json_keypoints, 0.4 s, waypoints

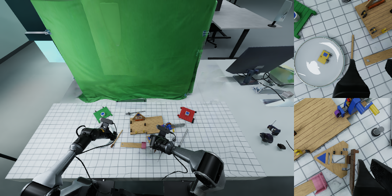R 255 -127 95, 37 -24 -90, -47 -88 4, 18. L 280 208 148, 41 -20 -89, -36 -93 4, 59. Camera -58 -43 899, 65 2 -76, 2 -100 -1
{"right": {"points": [210.0, -98.4, 202.3, 263.5, -110.6, 93.9, 245.7, -143.7, 95.4]}, "left": {"points": [230.0, 231.7, 254.4, 265.4, 171.2, 149.3, 293.6, 245.1, 146.1]}}

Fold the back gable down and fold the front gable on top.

{"right": {"points": [227.0, -198.6, 250.9, 261.4, -186.5, 135.0, 255.7, -224.5, 135.7]}, "left": {"points": [276.5, 74.7, 254.4, 288.9, 15.8, 143.2, 325.8, 86.6, 138.6]}}
